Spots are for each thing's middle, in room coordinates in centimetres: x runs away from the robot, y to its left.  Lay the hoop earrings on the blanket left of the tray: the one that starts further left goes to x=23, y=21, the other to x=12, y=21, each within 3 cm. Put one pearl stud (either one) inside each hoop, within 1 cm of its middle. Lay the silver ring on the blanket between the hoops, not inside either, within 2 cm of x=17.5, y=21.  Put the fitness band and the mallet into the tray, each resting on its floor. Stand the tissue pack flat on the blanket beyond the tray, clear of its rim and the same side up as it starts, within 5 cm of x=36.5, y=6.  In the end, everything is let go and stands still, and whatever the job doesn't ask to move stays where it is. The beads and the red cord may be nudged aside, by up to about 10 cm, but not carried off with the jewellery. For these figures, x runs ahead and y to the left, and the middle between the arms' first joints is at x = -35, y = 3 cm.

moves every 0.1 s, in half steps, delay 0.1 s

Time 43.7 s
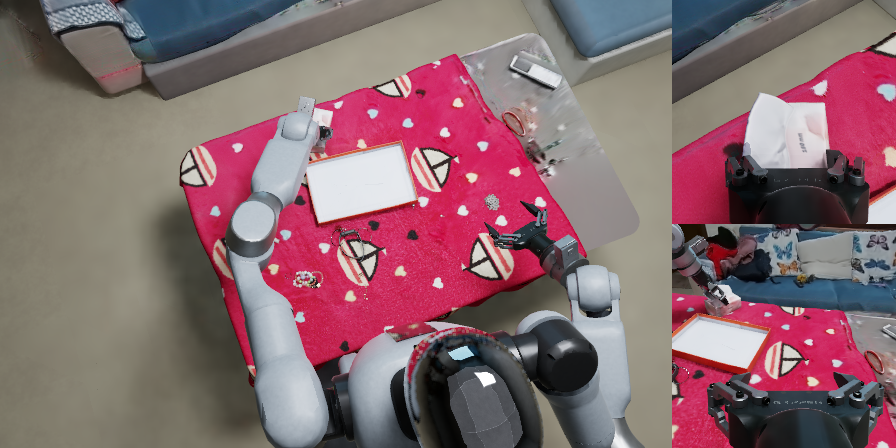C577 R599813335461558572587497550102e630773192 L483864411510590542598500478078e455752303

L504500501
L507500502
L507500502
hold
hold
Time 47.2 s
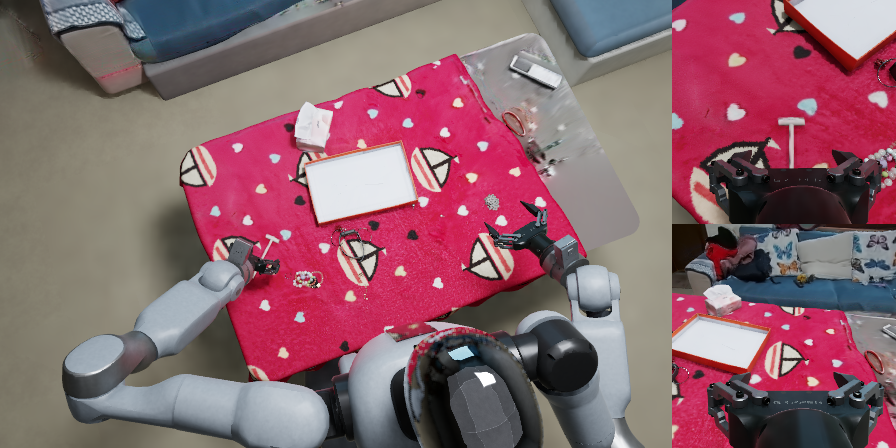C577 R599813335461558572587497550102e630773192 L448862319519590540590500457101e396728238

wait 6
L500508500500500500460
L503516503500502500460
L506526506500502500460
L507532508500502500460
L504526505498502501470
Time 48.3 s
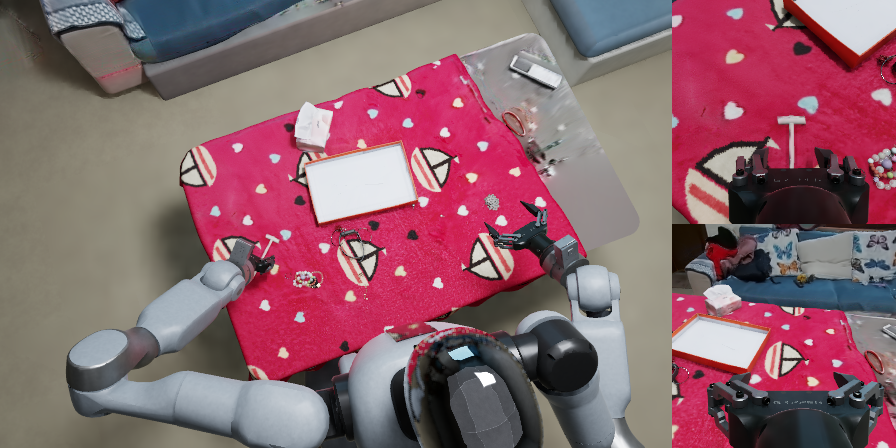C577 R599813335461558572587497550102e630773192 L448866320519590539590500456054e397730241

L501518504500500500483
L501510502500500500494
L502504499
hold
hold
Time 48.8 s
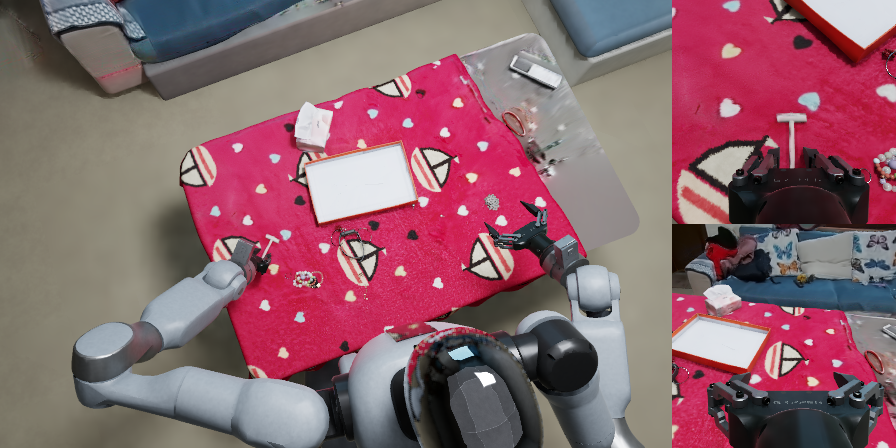C577 R599813335461558572587497550102e630773192 L448870320519590539590500456030e398731244

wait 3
L501500502500500500470
L501502502500500500470
L499502503500500500482
L500500500500500500495
L500500500500500500495
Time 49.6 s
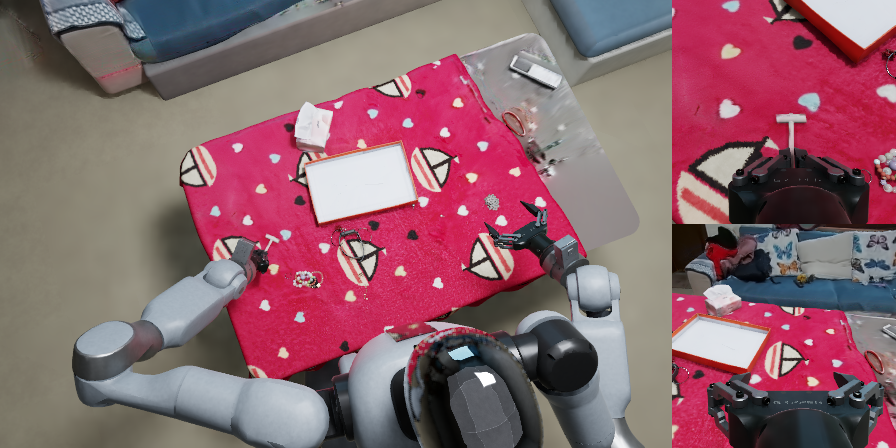C577 R599813335461558572587497550102e630773192 L448870320519590539590500456006e398731244

L500500500500500500495
L500484500
L500468500
L503456501
L504452501
L505470503
L505488503
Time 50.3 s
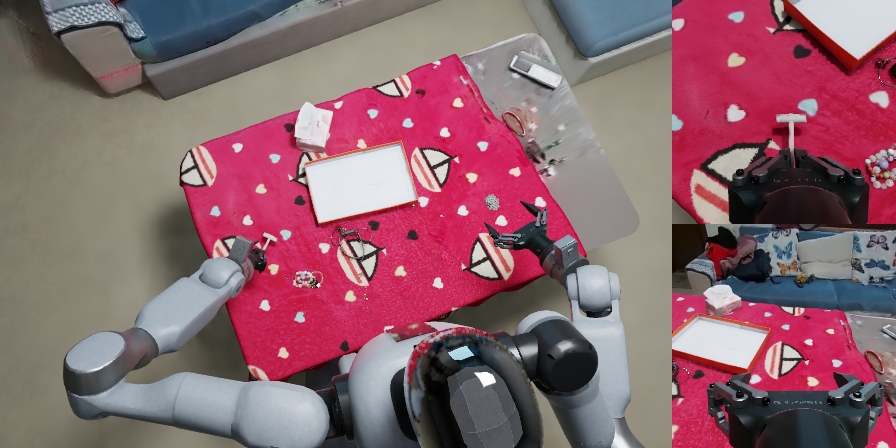C577 R599813335461558572587497550102e630773192 L448862320519590538590500456006e396728239

L504498499
hold
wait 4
L503486503
L506474506
L521458519
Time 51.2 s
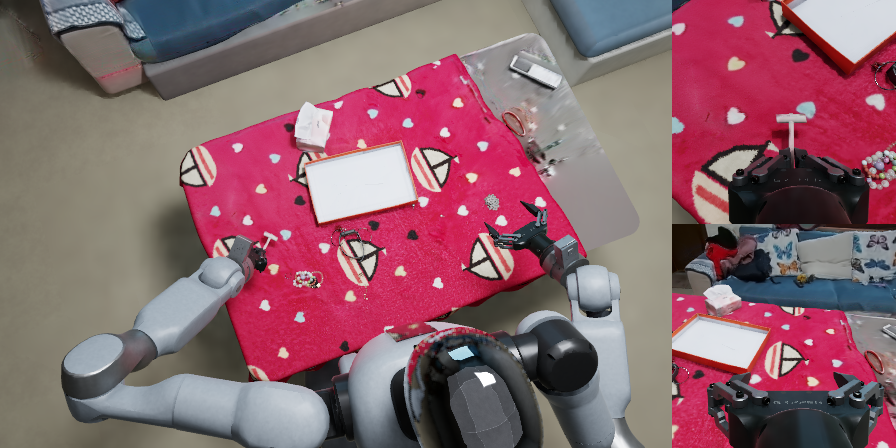C577 R599813335461558572587497550102e630773192 L448860320519590538590500456006e396727239

L530448528
L554456552
L576472569
L590486579
L586498580
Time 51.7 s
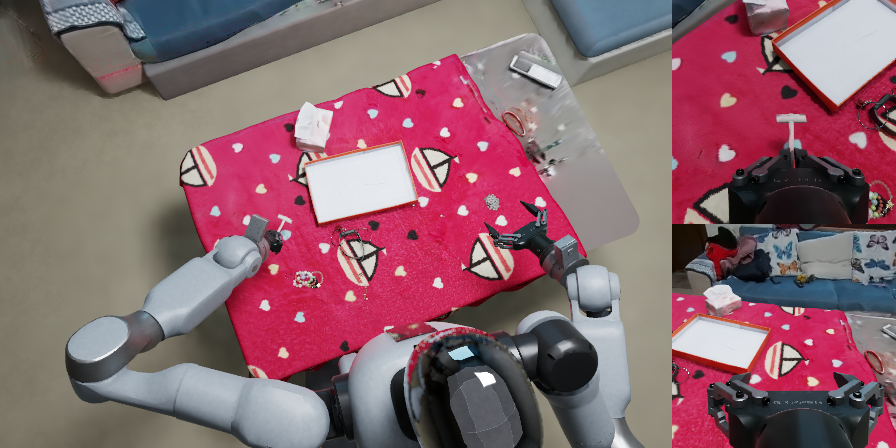C577 R599813335461558572587497550102e630773192 L462850332519590539590500456006e399727249

L584502583
L583502583
L583502585
L583502585
L578518582
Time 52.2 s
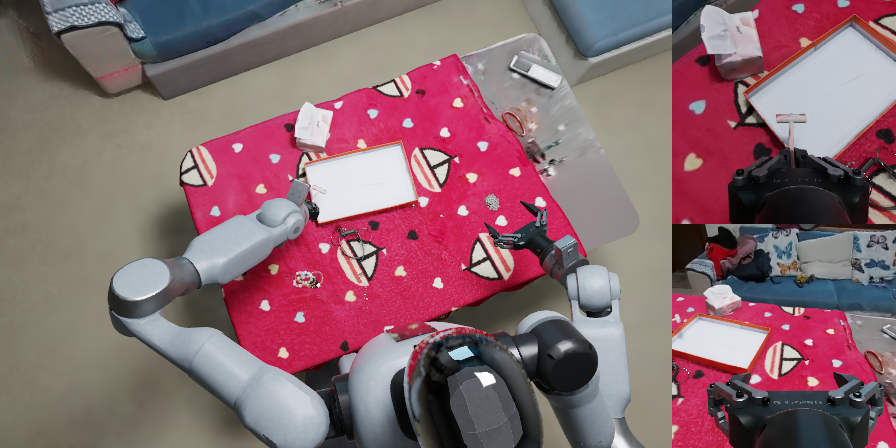C577 R599813335461558572587497550102e630773192 L485850353520590538590500455006e412732274

L573534580
L549558558
L530572541
L509570522
L504558511
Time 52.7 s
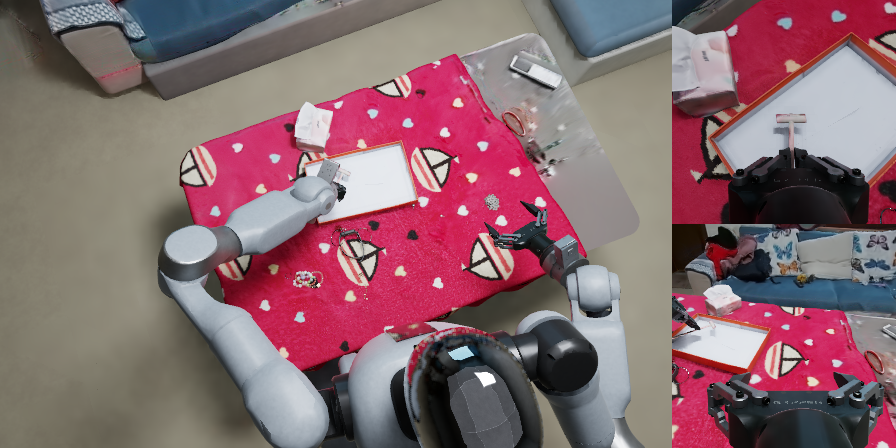C577 R599813335461558572587497550102e630773192 L500862367520590539589500455006e427741290

L499536509
L501522502e517498514
L501508504e512490511
hold
hold
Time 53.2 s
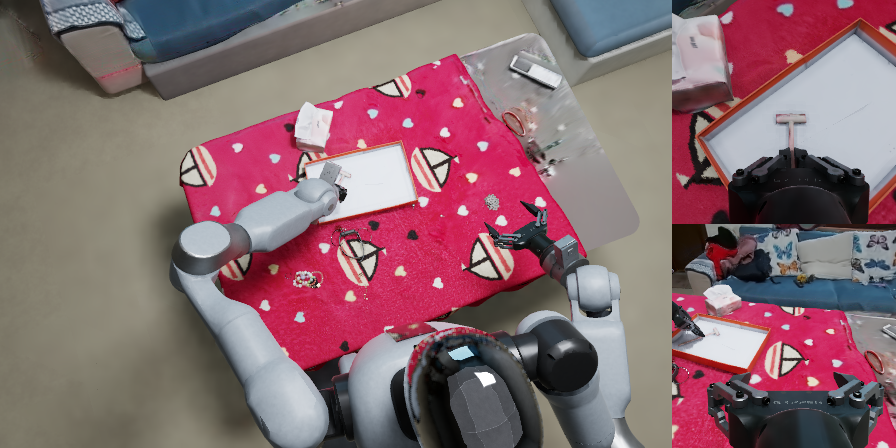C577 R599813335461558572587497550102e630773192 L501869368519590539590500456006e432744293

hold
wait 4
L500500500500500500514
L500500500500500500507
L501486496
L501472489
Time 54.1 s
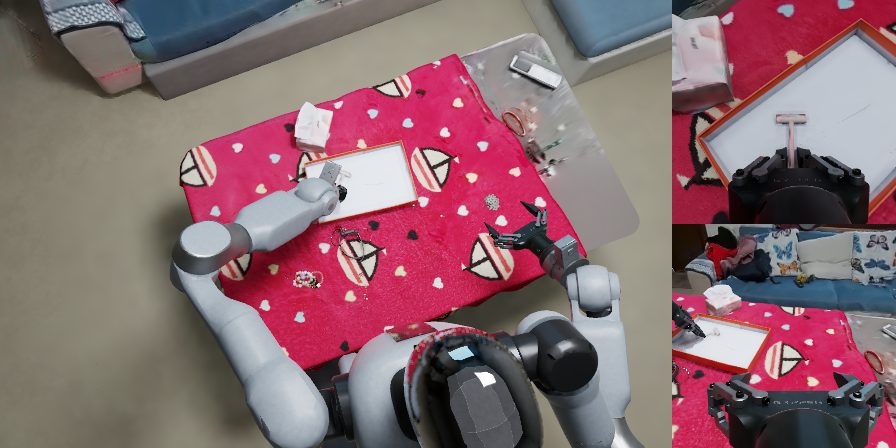C577 R599813335461558572587497550102e630773192 L501868369519590539590500456013e431743292

L499458465494498494500
L501450443488496489500e462456478
L504460411483496484500e451462465
L509476382477496480500
L507492368473494479500
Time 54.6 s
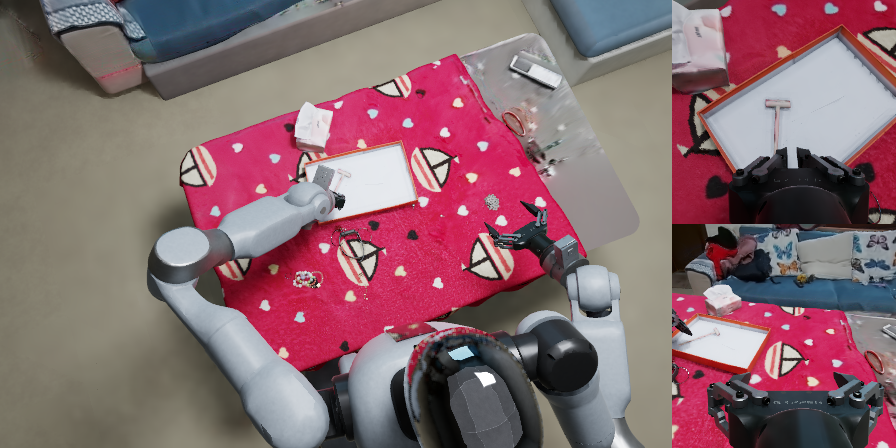C577 R599813335461558572587497550102e630773192 L501858355526591531591487460013e423736287

L509492376477494480500
L506496398481496485500
L505500415483498486500
L506498444491500492500
L499502463495498497500
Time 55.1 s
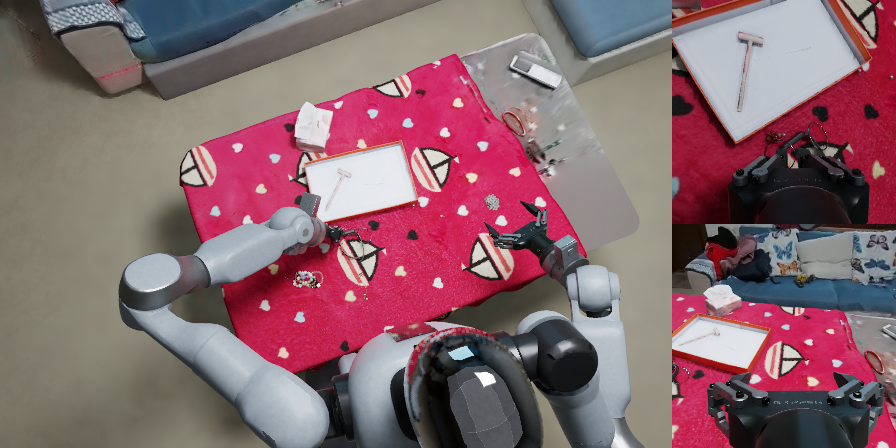C577 R599813335461558572587497550102e630773192 L502857330539591516589468468013e412734276

L502500480
L498502492e501490504
Le504490507
hold
hold
